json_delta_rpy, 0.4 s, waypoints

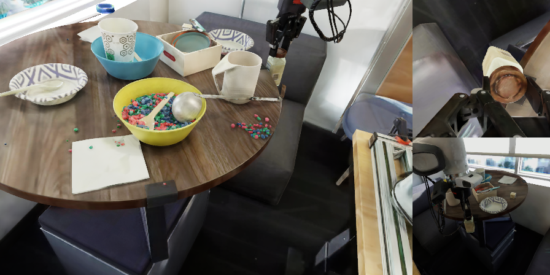R 417 -270 51, -1 1 -100, 52 86 0, 44. Camera 362 524 382, 21 -71 -67, -92 -37 10

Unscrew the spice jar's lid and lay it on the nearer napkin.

{"arm": {"position": {"x": -2.5, "y": 10.8, "z": 72.0}, "rotation": {"roll": -0.6, "pitch": -0.8, "yaw": -10.1}, "grip": 0.05}}
